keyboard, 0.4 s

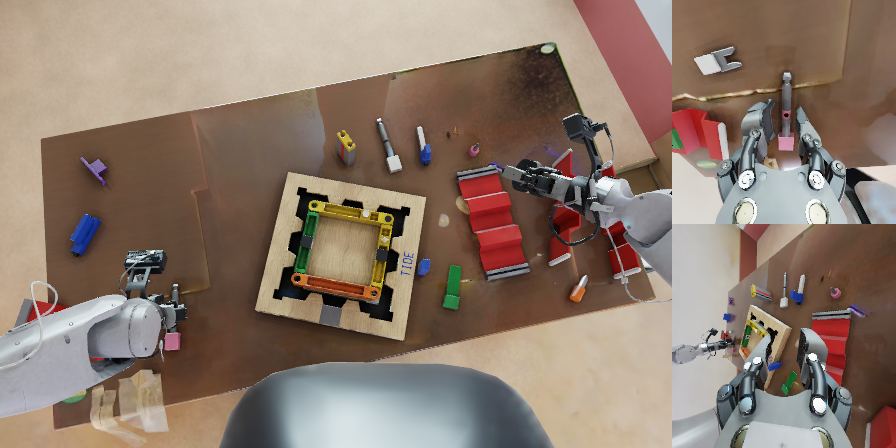R 321 835 342, -67 52 53, 70 68 23, 37. L -326 985 111, -2 97 24, 100 1 4, 28. Camera 1005, 0 96 28, 100 0 0

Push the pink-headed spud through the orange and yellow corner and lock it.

L> f5 w1 x1
